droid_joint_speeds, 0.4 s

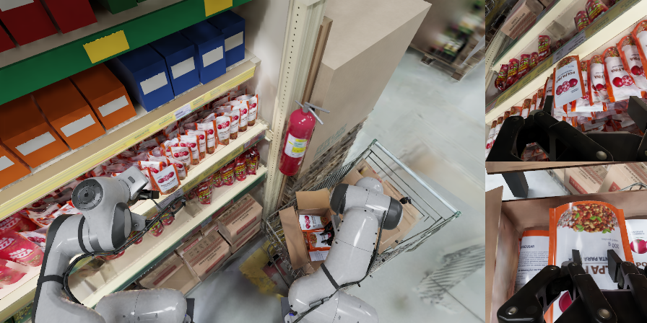R joints -23 60 -11 -110 58 132 2, 389 -454 -301, -1 58 -82, 100 4 2, 36. L joints 3 -62 7 -160 4 126 7, 349 330 293, 47 1 -88, 3 100 3, 89. Camera -93 -9 1133, 57 -1 -82, -1 -100 1

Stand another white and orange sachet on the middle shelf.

[0.25, -0.53, -0.05, -0.40, -0.12, 0.08, 0.02, 1.00, 0.00, 0.00, 0.00, 0.00, 0.00, 0.00, 0.00, 0.00]
